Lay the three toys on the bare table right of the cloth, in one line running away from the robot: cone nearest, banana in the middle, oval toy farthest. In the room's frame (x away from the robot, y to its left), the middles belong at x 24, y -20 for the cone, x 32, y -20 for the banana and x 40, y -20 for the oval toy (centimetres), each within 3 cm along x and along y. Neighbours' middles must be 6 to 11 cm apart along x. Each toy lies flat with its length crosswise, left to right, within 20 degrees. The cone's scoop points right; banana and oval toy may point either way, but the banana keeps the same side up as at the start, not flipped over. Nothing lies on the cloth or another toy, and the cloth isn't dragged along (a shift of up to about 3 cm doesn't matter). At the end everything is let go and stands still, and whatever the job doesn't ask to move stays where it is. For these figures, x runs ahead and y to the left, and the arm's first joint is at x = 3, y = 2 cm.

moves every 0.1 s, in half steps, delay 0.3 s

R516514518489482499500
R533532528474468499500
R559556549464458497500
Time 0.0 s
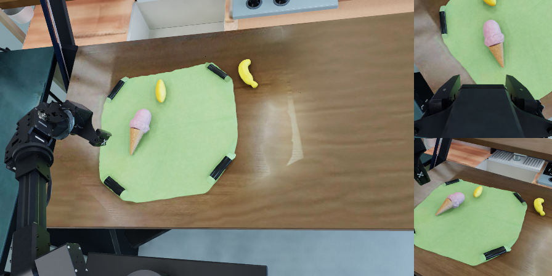C562 R415647330501594534421480558056

R573576562455448493500
R561580541460464491500
R539572520470476493500
R514540502481488498500
R505518498491502500500
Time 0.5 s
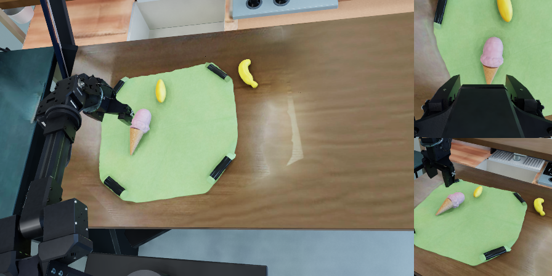C562 R423656340499599514402496521056

R504506495495504502500
R502506495493502501500
R504504495495502502500
R504504495495504502500
R502504496
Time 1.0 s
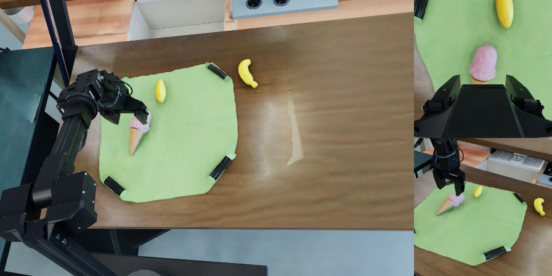C562 R426662342501600505401501512056

hold
hold
hold
hold
R500520500
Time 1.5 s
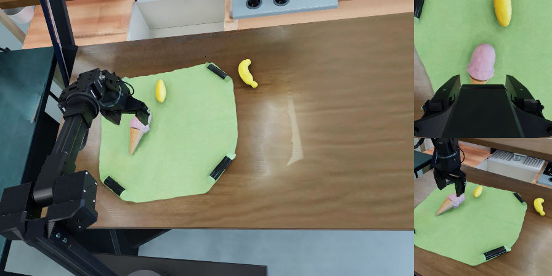C562 R427662342501600504401501513056

R500540500
R499554497
R499560497
R500548496
R500534496
R499516497500500500494
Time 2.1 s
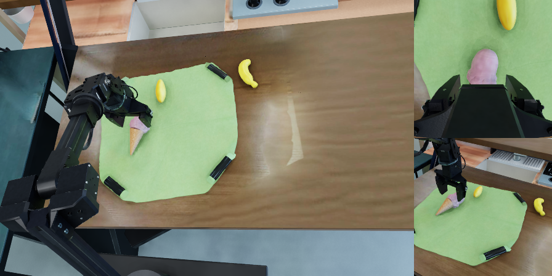C562 R426667343501600504401500513056

R499508497500500500494
R501504498500500500488
R501504498500500500488
R501504498500500500488
R500502500500500500488
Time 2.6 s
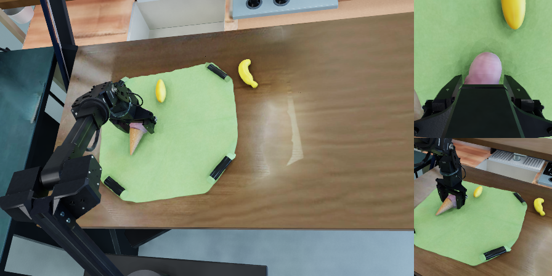C562 R426674343501600503401500512049

R501502498500500500494
R500502500500500500494
R501482498500500500494
R500460500500500500504
R499444502
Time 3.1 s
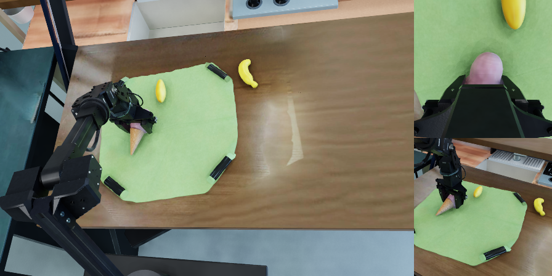C562 R426674343501600503401500512042

R499434502
R498450508
R498474505
R498488504
R498488504
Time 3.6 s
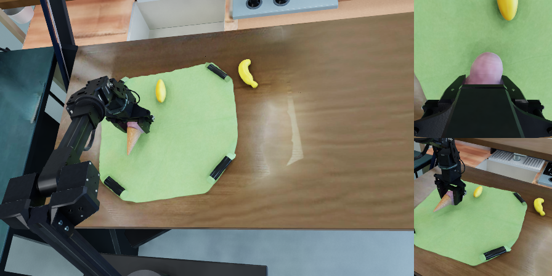C562 R427668341501600499401502513042

R499488502
R499488502
R498490504
R498492504
hold
hold
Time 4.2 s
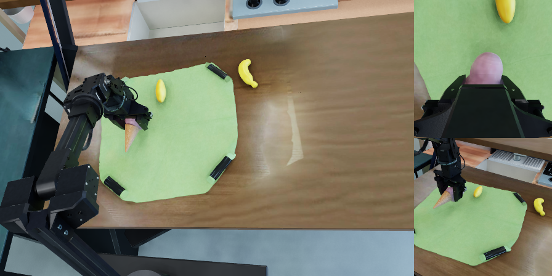C562 R427667341501600500401501513042

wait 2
R520502489500510500500
R540500479500522500500
R576500464500538500500
R599506451500550500500
R614504447503558499500
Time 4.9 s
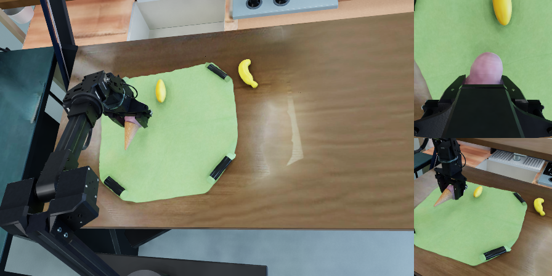C562 R428665341501600502401501516042

R620504445501560498500
R621504443500562500500
R622506439500562500500
R623506437501562498500
R621508437501562498500
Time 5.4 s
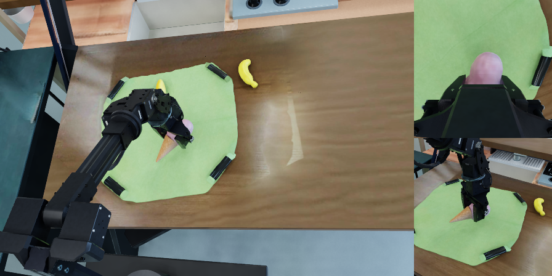C562 R452665329501600500418500557042

R619508436500562500500
R620508434498562499500
R619514436498562499500
R615518436497560501500
R589534449497552501500
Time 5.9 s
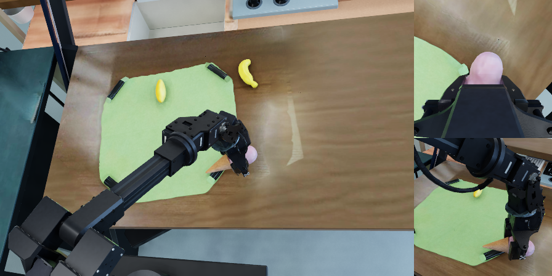C562 R478666316501600501452500588042

R562550460497540501500
R530550478497520501500
R510540492497506501500
R502526496
R500518496
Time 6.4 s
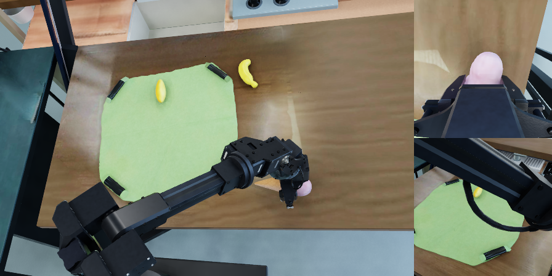C562 R501671304501600501499499600042

R499514497499500502515
R500512496499502502515
R500510496497500501510
R500510496
R500510496
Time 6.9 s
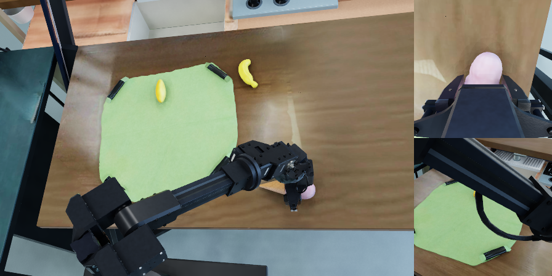C562 R502674304501600501500499600050

R499512497
R499508497
hold
hold
hold
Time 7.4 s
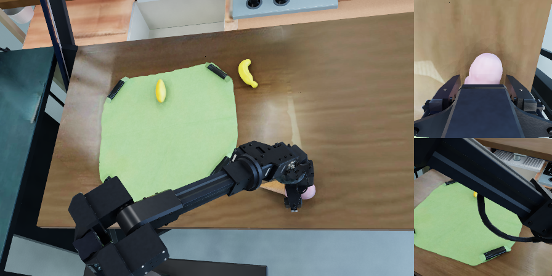C562 R502675304501600501501499600056

R505484504
R510466507
R506450505
R502438501
R474438523502480496500
R451442546504462495500
R418464573503444499500
R395480595501432498500
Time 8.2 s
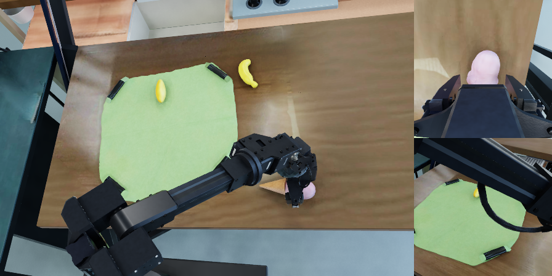C562 R503668304500600500501500600056

R384490601500426500500
R382492600500424500500
R384494601500426500500
R382494600500426500500
R379502596497426501500
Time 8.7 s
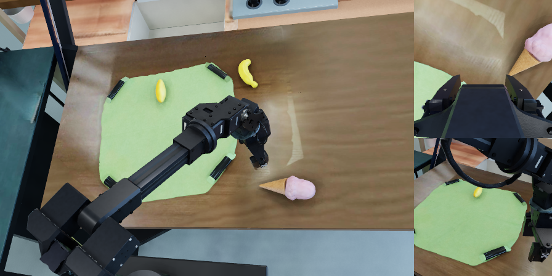C562 R486663319501600501460500592056

R378504594497426501500
R379504592497426501500
R379504592497428501500
R382514585497432501500
R387526578497436501500
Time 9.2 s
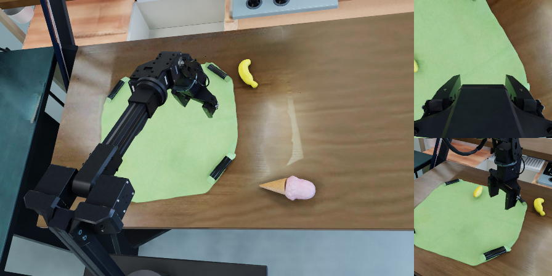C562 R459660346502600503411501546056

R418538549497452503500
R450546523497466503500
R474528508497482501500
R486510502
R488498501
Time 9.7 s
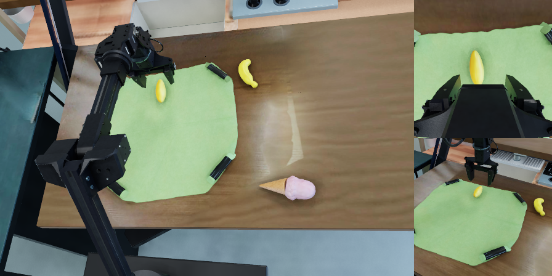C562 R438665364501600502400501497056

R488496501
R490496502
R490496502
R493496501
R494498499
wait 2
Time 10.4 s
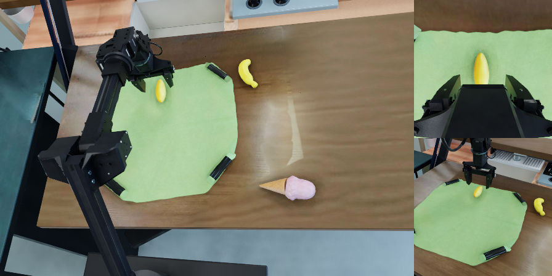C562 R436667364501600500400501493056

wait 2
R501524498
R504550495
R505552494497502501480
R503550488494502499480
R503530493496500498460
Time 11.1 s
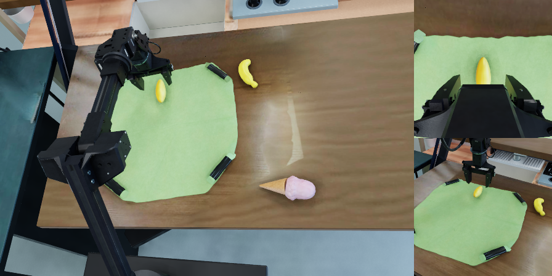C562 R436668366501600505400501492056

R503514493496500500463
R504508495496502500478
R504508495496502498480
R504506495498502499480
R504506495498500499480
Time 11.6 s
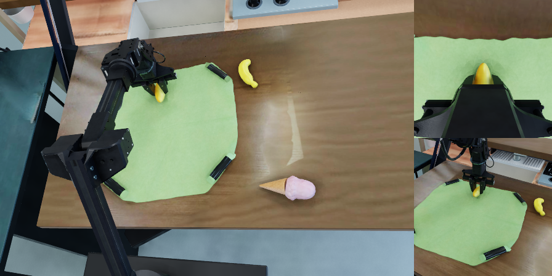C562 R436674366501600504400501492021

R504486495
R502466496
R504444500
R502436501
R502450505
R502470505
R503484503
R502490501
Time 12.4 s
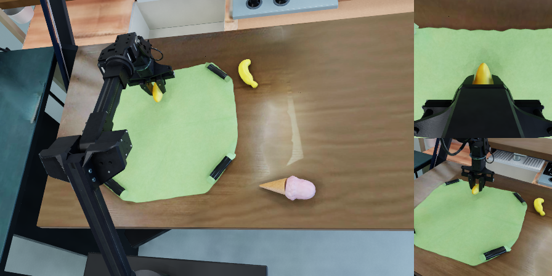C562 R436670364501600499400501492021

R502488501
R503490503
R502494501
R502496501
hold
hold
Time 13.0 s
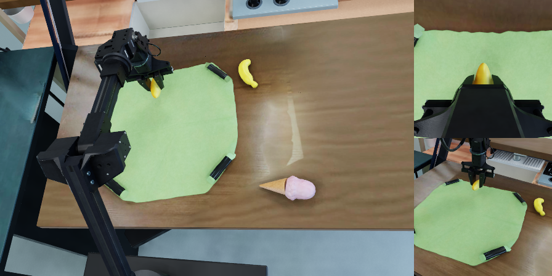C562 R436667364501600501400501492021

hold
R520500494500488500490
R545502488500476500490
R578502478500462500490
R610504471499454502490
R629506467499452502490
R635506465502450501490
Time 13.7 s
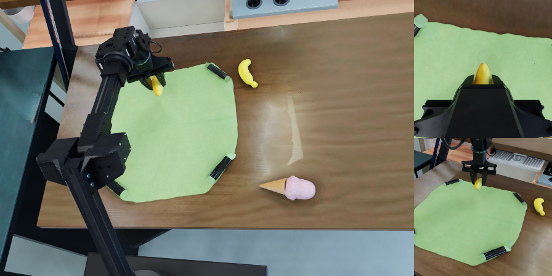C562 R439666363502600501404502473021

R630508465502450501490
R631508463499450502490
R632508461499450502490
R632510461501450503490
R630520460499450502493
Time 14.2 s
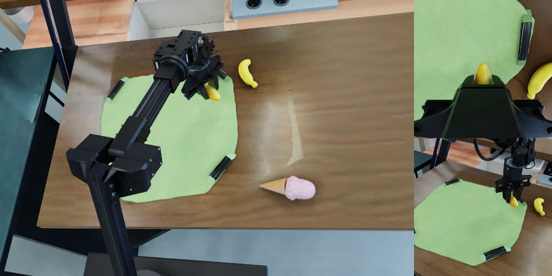C562 R468666355502600501433502426021

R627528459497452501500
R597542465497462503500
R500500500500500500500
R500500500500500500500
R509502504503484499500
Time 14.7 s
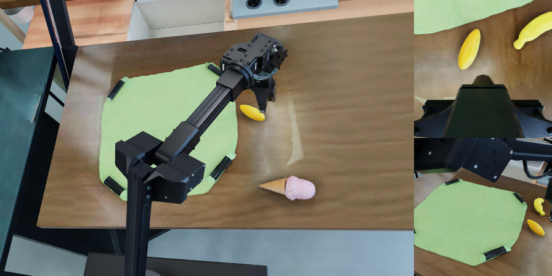C562 R497668348504600502481503402000

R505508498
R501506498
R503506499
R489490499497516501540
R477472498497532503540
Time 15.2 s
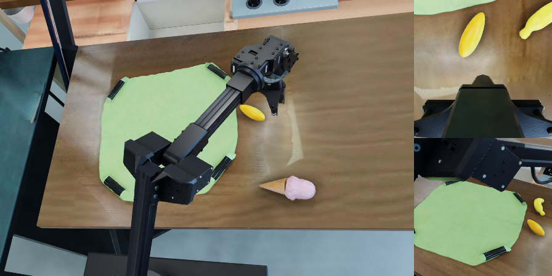C562 R499668347504600502485503401000

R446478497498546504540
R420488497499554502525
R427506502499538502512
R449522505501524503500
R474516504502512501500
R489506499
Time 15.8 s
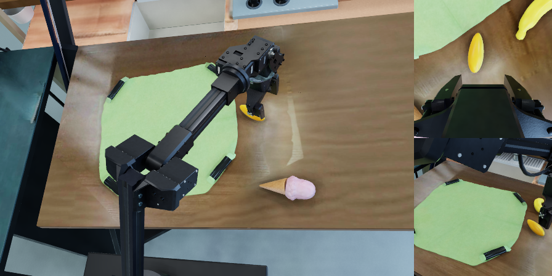C562 R491665345501600499449500414054

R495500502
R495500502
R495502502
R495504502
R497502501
